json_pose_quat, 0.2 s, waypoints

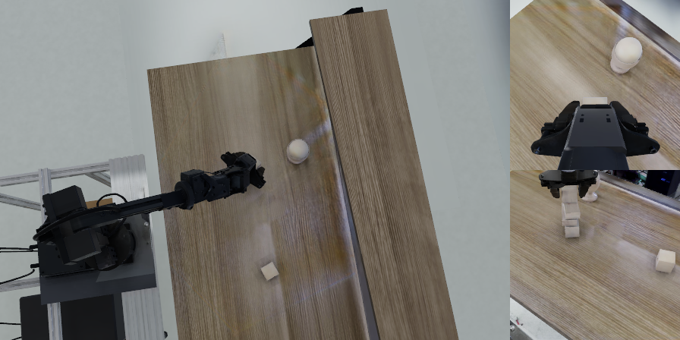R 315 113 87, 39 33 -86, 67 -74 2, 39. Camera 293 -71 1045, 3 18 -98, 99 -15 0
{"arm": {"position": [0.315, 0.113, 0.087], "rotation": [0.088, -0.899, -0.348, -0.250], "gripper": 0.039}}

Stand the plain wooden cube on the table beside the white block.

{"arm": {"position": [0.315, 0.110, 0.093], "rotation": [0.093, -0.900, -0.349, -0.244], "gripper": 0.020}}
